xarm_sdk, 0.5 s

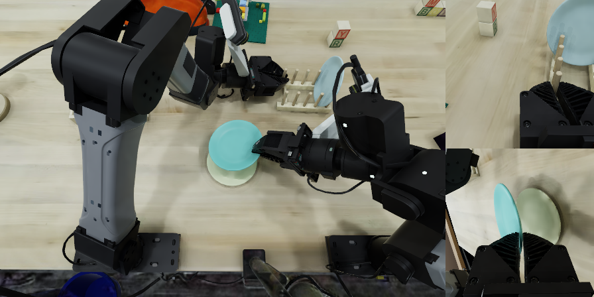R 194 -10 83, 34 71 -62, -17 -60 -78, 4. L 401 -84 41, 17 -96 -22, -98 -18 3, 7. Camera 22 57 530, 36 1 -93, 1 -100 -1
right.set_servo_cartesian([194.1, -10.3, 82.8, -128.1, -5.1, -21.9])
right.set_gripper_position(39)
left.set_servo_cartesian([400.9, -83.9, 41.4, 172.7, -77.4, -72.6])
left.set_gripper_position(61)

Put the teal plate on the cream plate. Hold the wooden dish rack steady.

right.set_servo_cartesian([179.2, -7.9, 62.7, -128.3, -1.9, -19.5])
right.set_gripper_position(0)
left.set_servo_cartesian([401.1, -84.0, 41.5, 172.2, -77.3, -72.0])
left.set_gripper_position(0)
